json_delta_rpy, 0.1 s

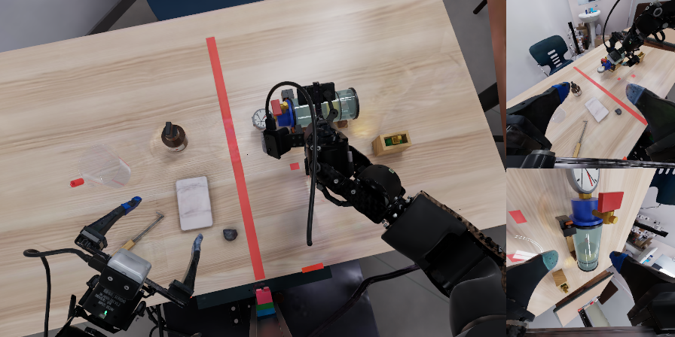R 359 -154 96, 54 -19 -82, 83 -2 55, 85. L 215 119 236, 74 -63 -25, -67 -72 -16, 93. Camera 148 15 779, 21 -5 -98, -21 -98 1

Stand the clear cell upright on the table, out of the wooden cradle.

{"right": {"position": {"x": -0.6, "y": 0.8, "z": 0.6}}}
